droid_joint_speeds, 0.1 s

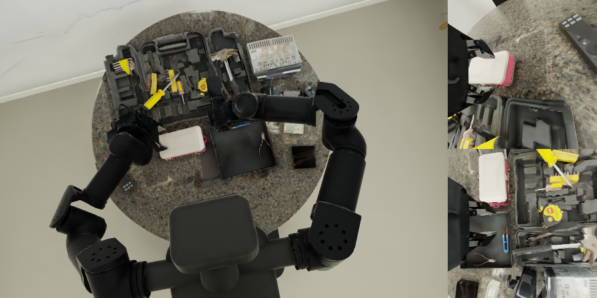R joints -66 -32 97 -94 -148 22 -71, 369 -66 122, -1 0 -100, 1 -100 0, 39. L joints -21 36 -45 -98 158 -42 83, 354 157 75, -24 -35 -91, 97 0 -26, 67. Camera 194 -41 1270, 7 -2 -100, -18 -98 0

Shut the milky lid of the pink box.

[-0.01, 0.00, 0.02, 0.00, 0.00, -0.01, 0.00, 0.62, -0.09, 0.00, -0.02, 0.08, -0.01, 0.01, 0.04, 0.36]
